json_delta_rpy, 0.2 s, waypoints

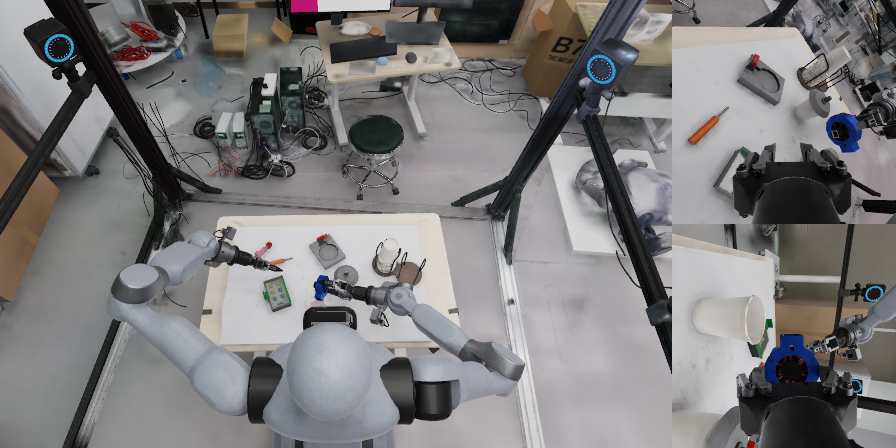R 415 40 147, 30 93 -22, -2 24 97, 76. L 485 203 142, 1 -77 -64, -52 -55 65, 38. Camera -157 -11 1459, 54 0 -84, -1 -100 0

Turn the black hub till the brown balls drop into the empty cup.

{"right": {"position": {"x": 0.5, "y": 7.5, "z": 8.7}, "rotation": {"roll": -1.4, "pitch": -11.5, "yaw": 6.1}, "grip": 0.39}, "left": {"position": {"x": -50.8, "y": -27.7, "z": 5.0}, "rotation": {"roll": -11.0, "pitch": 8.5, "yaw": -2.8}}}
